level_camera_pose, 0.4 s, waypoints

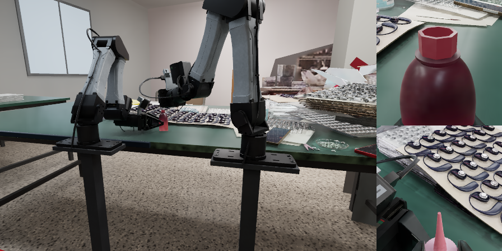R -99 94 864, -48 24 84, 87 0 50, 19. L -117 188 891, 100 7 -1, 0 -3 -100, 30. Camera 227, 0 22 97, 100 0 0
R475524466452524584587500550019 L471547473600507499500497400030

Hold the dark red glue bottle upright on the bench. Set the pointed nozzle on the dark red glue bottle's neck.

R474522472452522585587500549005 L470547474600507500500499400020
